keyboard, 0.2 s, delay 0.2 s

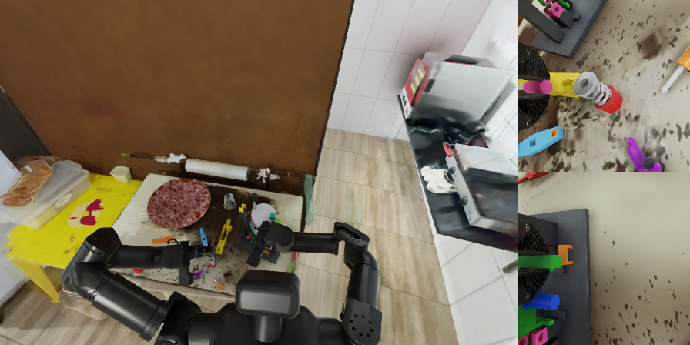R 51 1123 554, 6 97 25, -91 -5 42, 14. L -218 1120 539, 41 77 49, -91 41 11, 15. Camera 1207, 1 73 68, 100 -2 0

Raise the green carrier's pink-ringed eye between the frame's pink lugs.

R> x14 L> x15
